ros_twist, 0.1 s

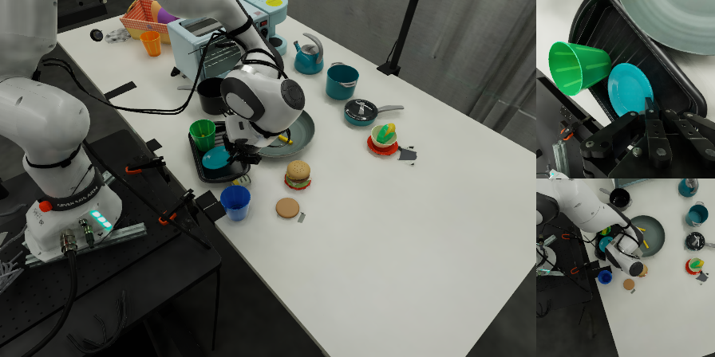R 381 -60 48, -21 47 -86, 35 -78 -52, 5. Camera 44 -638 791, 39 48 -78, 78 -63 0

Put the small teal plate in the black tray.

twist: {linear: {x: -0.007, y: 0.003, z: -0.026}, angular: {x: 0.00, y: 0.00, z: 0.00}}
gripper: {position: 0.000}
